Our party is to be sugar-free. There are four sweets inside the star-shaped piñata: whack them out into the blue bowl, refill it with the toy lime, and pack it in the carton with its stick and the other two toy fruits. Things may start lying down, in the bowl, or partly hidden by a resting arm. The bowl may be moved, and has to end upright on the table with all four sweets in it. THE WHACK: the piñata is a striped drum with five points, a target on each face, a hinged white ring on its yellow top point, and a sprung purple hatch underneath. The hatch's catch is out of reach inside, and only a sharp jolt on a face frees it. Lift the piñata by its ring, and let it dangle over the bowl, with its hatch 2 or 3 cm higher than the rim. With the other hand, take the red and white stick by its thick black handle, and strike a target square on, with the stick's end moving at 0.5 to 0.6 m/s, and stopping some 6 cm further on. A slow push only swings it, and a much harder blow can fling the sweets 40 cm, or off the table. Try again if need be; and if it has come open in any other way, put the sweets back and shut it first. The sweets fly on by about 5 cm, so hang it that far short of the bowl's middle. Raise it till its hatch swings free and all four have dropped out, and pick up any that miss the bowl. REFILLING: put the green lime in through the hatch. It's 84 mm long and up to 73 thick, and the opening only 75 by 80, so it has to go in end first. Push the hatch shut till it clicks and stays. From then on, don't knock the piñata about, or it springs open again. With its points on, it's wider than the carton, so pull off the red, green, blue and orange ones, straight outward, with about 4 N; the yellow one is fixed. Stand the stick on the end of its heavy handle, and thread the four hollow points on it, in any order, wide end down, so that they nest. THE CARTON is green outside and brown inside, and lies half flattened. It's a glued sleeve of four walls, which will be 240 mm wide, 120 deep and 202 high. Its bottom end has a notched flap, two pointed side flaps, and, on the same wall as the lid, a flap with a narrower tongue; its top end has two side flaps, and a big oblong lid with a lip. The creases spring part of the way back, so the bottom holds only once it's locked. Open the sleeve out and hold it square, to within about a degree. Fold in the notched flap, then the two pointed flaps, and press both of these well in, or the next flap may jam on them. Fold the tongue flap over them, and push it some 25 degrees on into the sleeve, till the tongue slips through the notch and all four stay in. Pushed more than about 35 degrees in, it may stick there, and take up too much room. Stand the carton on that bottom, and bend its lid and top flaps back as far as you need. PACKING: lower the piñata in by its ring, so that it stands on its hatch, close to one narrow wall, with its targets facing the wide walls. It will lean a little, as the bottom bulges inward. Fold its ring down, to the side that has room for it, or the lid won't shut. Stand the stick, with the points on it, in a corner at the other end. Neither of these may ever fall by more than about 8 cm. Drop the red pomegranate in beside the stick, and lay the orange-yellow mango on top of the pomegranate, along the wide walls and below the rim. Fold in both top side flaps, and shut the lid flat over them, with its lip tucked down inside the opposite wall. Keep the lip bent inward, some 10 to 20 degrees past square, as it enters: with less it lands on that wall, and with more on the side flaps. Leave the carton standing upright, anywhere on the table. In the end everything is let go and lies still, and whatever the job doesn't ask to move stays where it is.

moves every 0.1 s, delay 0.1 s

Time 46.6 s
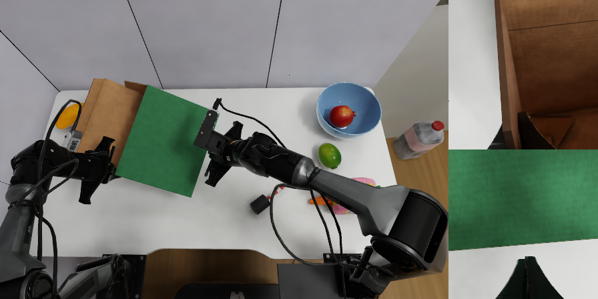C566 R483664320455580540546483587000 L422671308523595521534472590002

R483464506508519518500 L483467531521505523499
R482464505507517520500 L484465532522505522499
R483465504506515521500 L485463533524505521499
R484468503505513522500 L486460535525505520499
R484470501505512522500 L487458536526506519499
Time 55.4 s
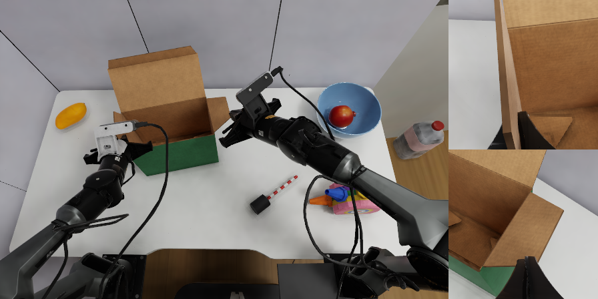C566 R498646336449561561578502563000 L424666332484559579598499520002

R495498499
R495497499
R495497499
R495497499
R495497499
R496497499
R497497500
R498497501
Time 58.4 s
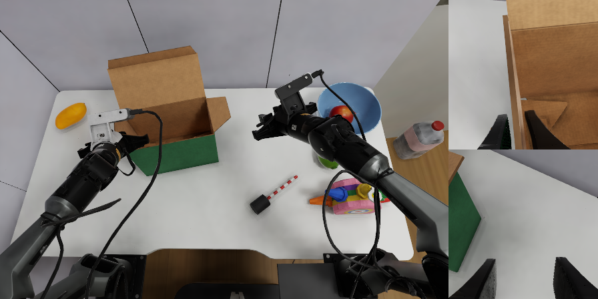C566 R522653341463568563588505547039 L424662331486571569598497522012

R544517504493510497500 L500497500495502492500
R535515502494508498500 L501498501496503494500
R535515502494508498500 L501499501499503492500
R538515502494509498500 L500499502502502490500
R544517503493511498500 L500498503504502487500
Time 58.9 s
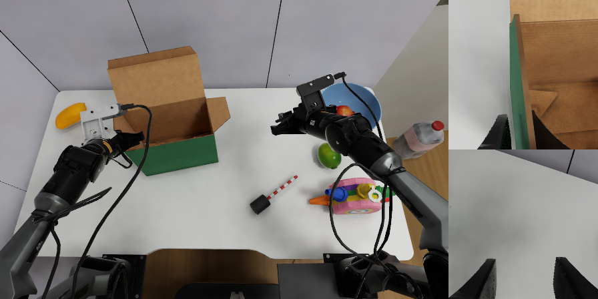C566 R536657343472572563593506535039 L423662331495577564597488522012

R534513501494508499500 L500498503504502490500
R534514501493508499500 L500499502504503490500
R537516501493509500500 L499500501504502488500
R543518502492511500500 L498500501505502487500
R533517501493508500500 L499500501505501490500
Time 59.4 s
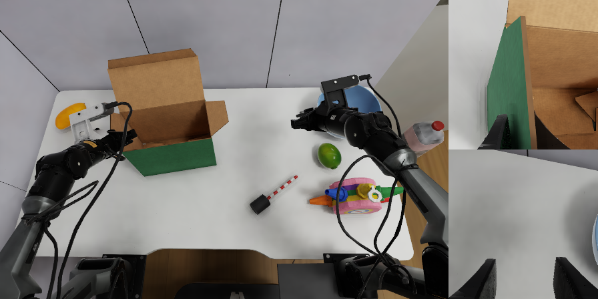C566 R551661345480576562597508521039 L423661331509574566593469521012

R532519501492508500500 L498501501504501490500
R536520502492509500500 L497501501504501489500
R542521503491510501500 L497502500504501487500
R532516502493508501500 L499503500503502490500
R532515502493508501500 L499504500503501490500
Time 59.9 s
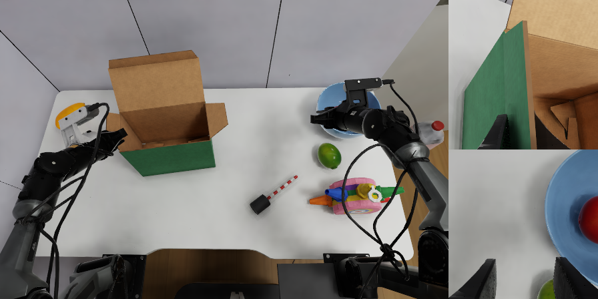C566 R566666347488580558599510507039 L422660331522567571586452519012

R535515504494509502500 L499504499503501489500
R542516505493510502500 L499504499503501487500
R532513503494507502500 L500505499502502490500
R531513503495507502500 L499503495503500492500
R534514504495508503500 L499502490504499493500
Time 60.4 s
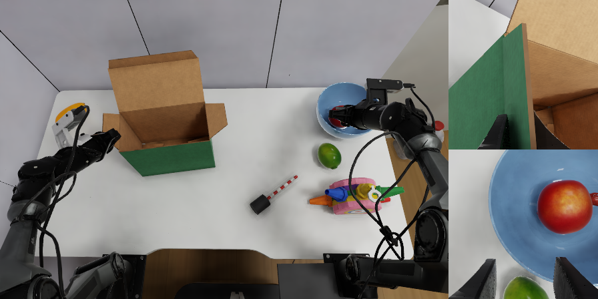C566 R580671349493583555599512493039 L421660331531560574577439517012

R541516505495509503500 L499501487505498494500
R531513503495507503500 L499500489504498496500
R531513503496506503500 L500498485505497499500
R534513503496507504500 L500496480506496501500
R539515504496507504500 L501496477507496502500
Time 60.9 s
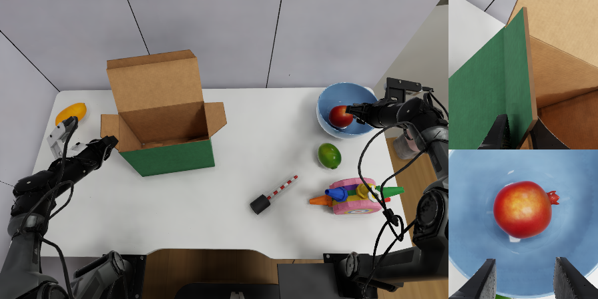C566 R594675351497585552597515481039 L421659326531553579572432517012

R531513502496506503500 L501498482505497501500
R526511502497505503500 L504500481504498501500
R523510501497504503500 L506501479
R521509501497503503500 L507502479
R518509501498503503500 L507503481500500500500
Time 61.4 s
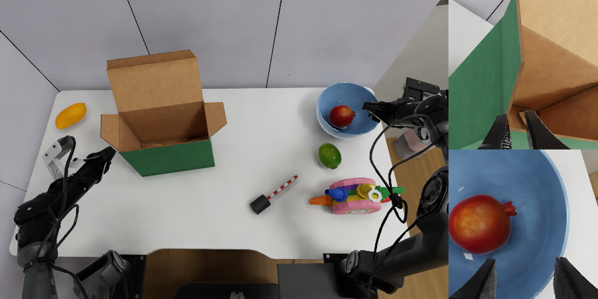C566 R606679353499586551594518472039 L421657318526547584572432516012

R514508500498502502500 L507504484
R510507499498501502500 L505505488
R507505499 L504505490
R505504499 L504505490
R504504498 L505506490
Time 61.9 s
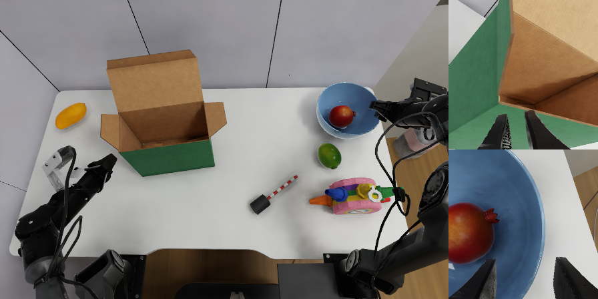C566 R611681354499586550593519469039 L423657313526547585571432516012

R504504498 L505506489
R503504498498500502500 L504506490
R502504498 L503505493
R501504498 L502505496
R501503498 L502505497
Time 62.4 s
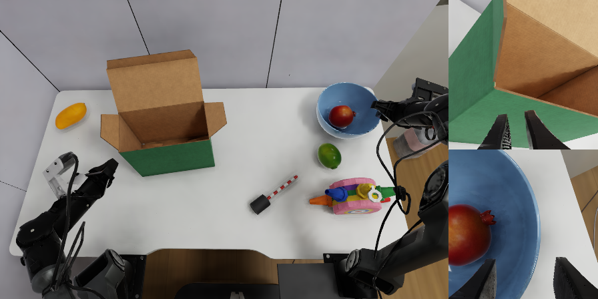C566 R612681354499587550593519469039 L424656310526546585572432515012

R501503498 L501505498
R501503498 L501505498
R501502498 L501505498
R500502498 L501505498
R500502498 L501505498
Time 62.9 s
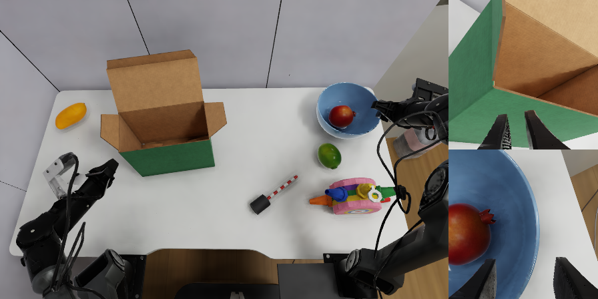C566 R612682354498587549593520468039 L425656310526546585572432515012

R500502498 L501504498
R500502498 L500502499
R500502498
R500502499
hold
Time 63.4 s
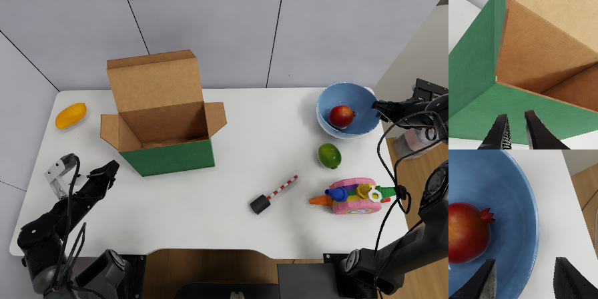C566 R612682354498587549593520469039 L425657309526547584572432515012

hold
hold
hold
R501502502
R501505503500501499500
R502512507
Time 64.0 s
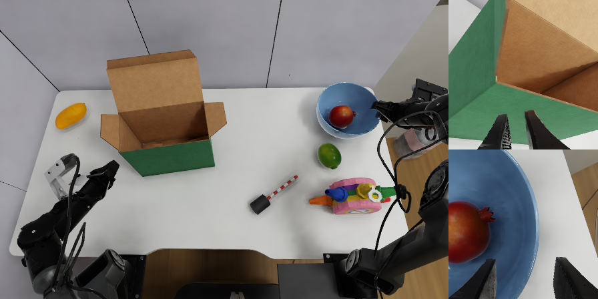C566 R612682354497587549593520469039 L425657309526547584572432515012

R503517511501502498500
R504520513502502498500
R503519514502501498500
R502514512
R501512511
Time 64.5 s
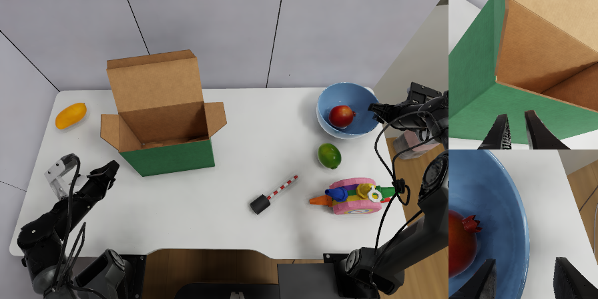C566 R614690356499588548592519467039 L425657309526547584572433515012

R501508510
R501507510
R500506509500500499500
R500505508
R500505507
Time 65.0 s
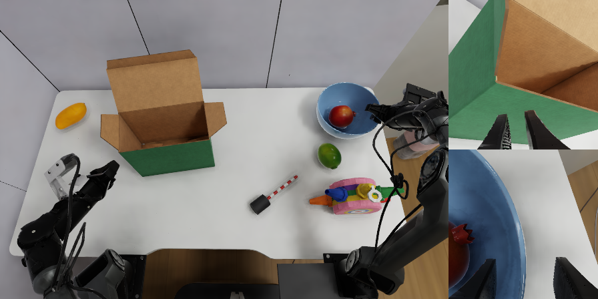C566 R615694359499588548592519467039 L425657309526547584572433515012

R500506506
R500505505
R500502505
R500500504
R500499503
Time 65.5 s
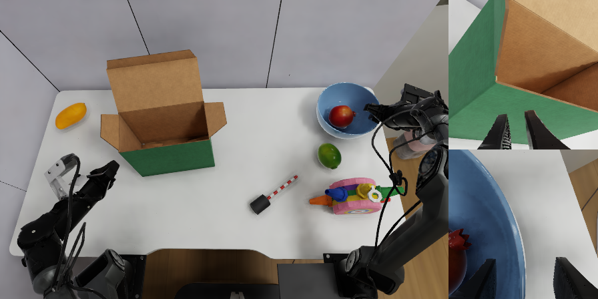C566 R615697360498588547592520466039 L425657309526547584572433515012

R499499503
R500499503
R499499503
R500499503
R500499503
R500499503
R499499503
R499499503
R500499502
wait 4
R500499501500500499460
R500499501500500500460
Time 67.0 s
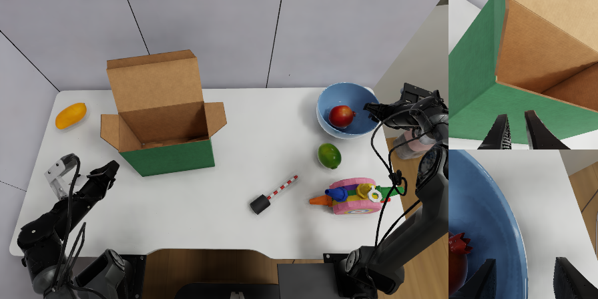C566 R615696361499588548592519466032 L425657309526547584572433515012

R500500500500500500476
R500499500500500500495
R499499500500500500496
R499499500500500500495
R499495500
R500491500
R496483500
R493475500500499501495
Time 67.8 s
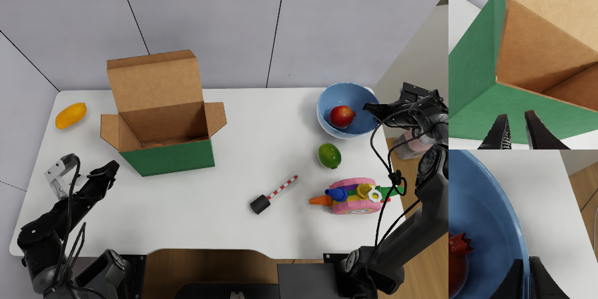C566 R615696361500588547593518467006 L425657309526547584572433515012

R480475500500496501495
R468476502501493501495
R458483503501491501495
R454489501500490501495
R465493498499493502495
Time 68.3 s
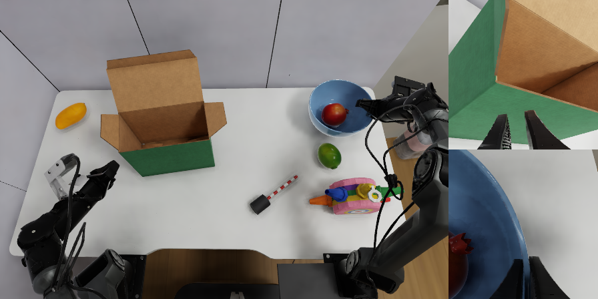C566 R605691362496588547595518475006 L425657309526547584572433515012

R465494497499493502495
R462494498500493501495
R470493498501495501495
R466493499501493501495
R463492500501492501495
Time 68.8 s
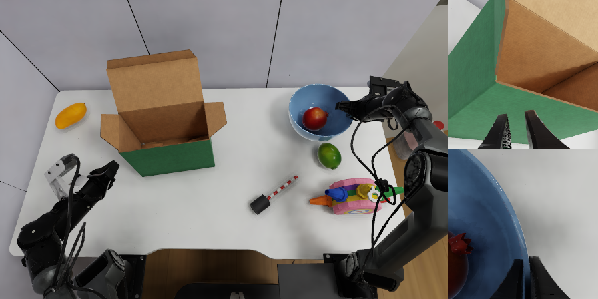C566 R590691362489589543597518487006 L425657309526547584572433515012

R471492501502494501495
R466492501502493501495
R462492500502492500495
R470492501502494500495
R467491501502493500495
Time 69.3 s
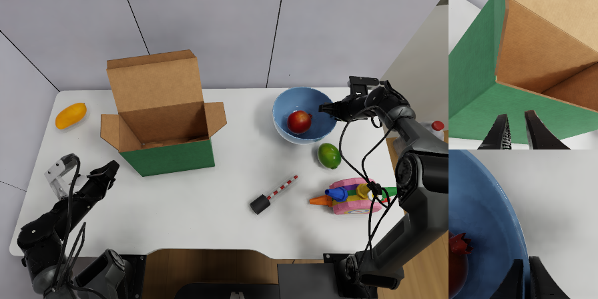C566 R576691362484589542598518499006 L425657309526547584572433515012

R463492501502492501495
R471492501502494501495
R468492502503493501495
R468492502503493501495
R471492503503494501495
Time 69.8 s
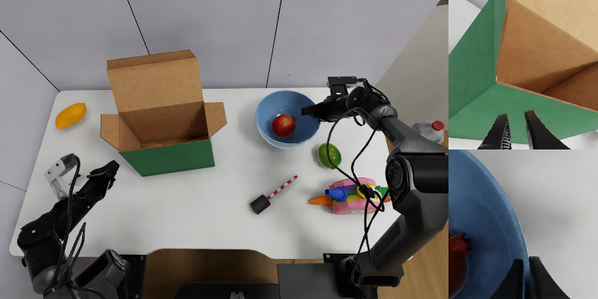C566 R563691362479589540598518510006 L425657309526547584572433515012

R473495503503495501495
R478497504503496501495
R484498505503498501495
R491501504
R495503504
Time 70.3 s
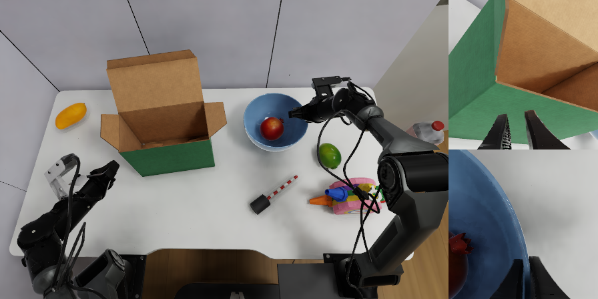C566 R554692362477589540597518518006 L425657309526547584572433515012

R497503504
R498504502
R498506500
R498506499
R498506500
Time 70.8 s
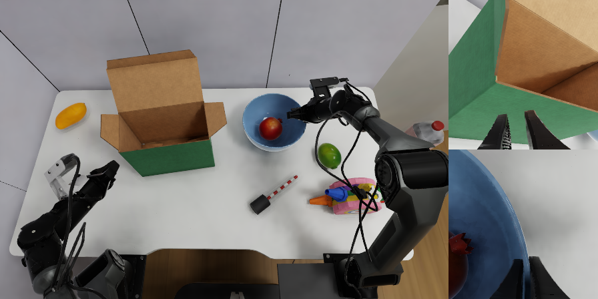C566 R554694363477588541597517518006 L425657309526547584572433515012

R498504500
R498502500
hold
R498499500
R498498499
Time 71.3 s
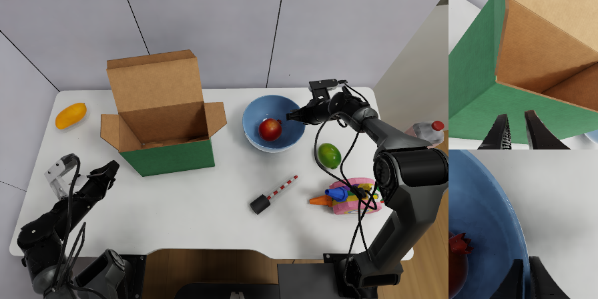C566 R553696363476588541597517518006 L425657309526547584572433515012

R498498499
R498499499
R498498499
R498498499
R498498499
R498498499
R498499499
R499498499
R499498500
R499498500
R499498500
R500498500500500501540
R500498500500500501540
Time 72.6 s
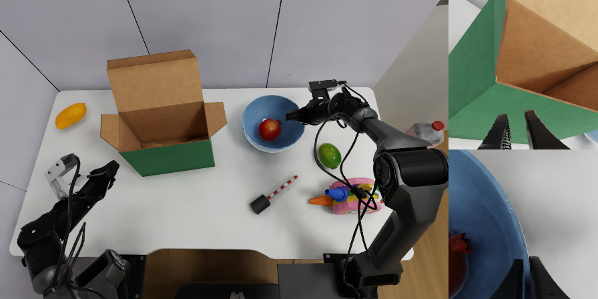C566 R553696363476588541597518517010 L425657309526547584572433515012

R500497499500500500540
R501496499500499500540
R503486496500499500540
R505477493500499499534
R498470489498500499518
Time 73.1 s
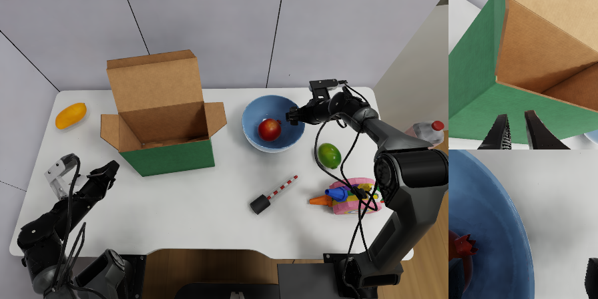C566 R552694362475587542597519517088 L425657309526547584572433515012

R493469487496501498506
R480477486493503496500
R469485486492505494500
R465492486491506493500
R468496485493507492500
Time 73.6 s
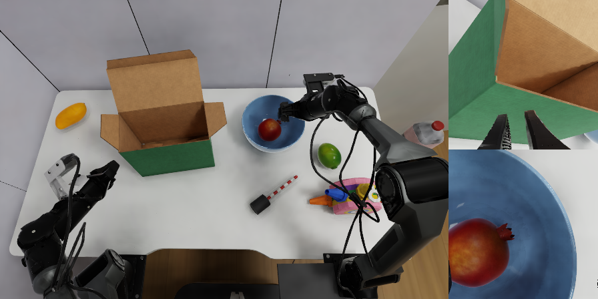C566 R545684358479590538598517512099 L425657309526547584572433515012

R474500486494507492500
R480504487495506492500
R485505489495506492500
R490504492496505493500
R494504494497504494500
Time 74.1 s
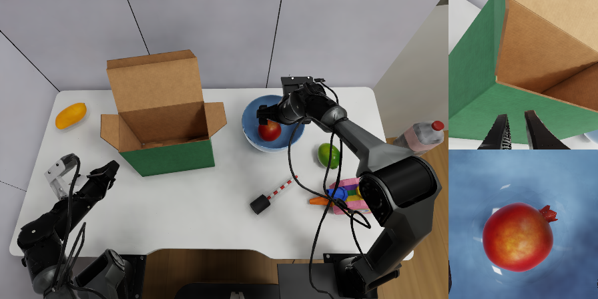C566 R533683353490594533599510503099 L425657309526547584572433515012

R496503495498503494500
R497503496499503495500
R497503496499502495500
R497503496499502495500
R497503496498502495500
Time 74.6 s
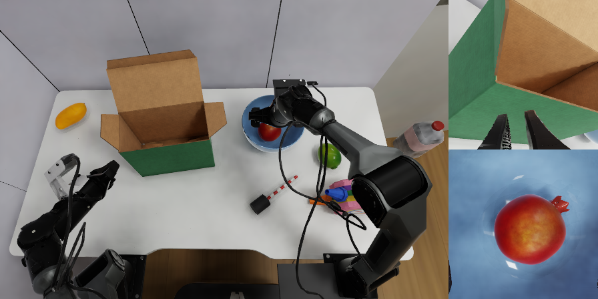C566 R529683351495594533600506499099 L425657309526547584572433515012

R499503497499502495500
R502503498499502495500
R504502499499501496500
R505502500499501497500
R505502500499500497500
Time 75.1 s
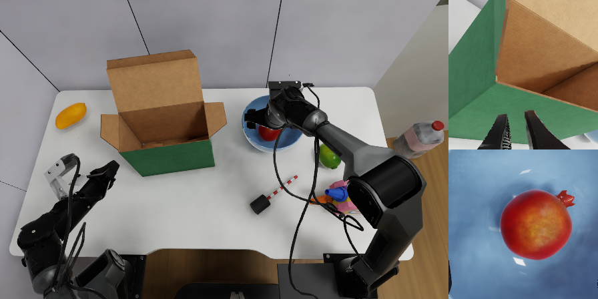C566 R527683350498594533600504497099 L425657309526547584572433515012

R505502500499500497500
R505502500499500497500
R505503500499500497500
R505502500499500497500
R505502501499500497500
R505502500499500497500
R505502500499500497500
R505503500499500497500
R505503500499500497500
R506507502499499497500
R506512503499499497500
R506522506498498497500
R506531509499496498500
R508537511498496498500
R509537511498497498500
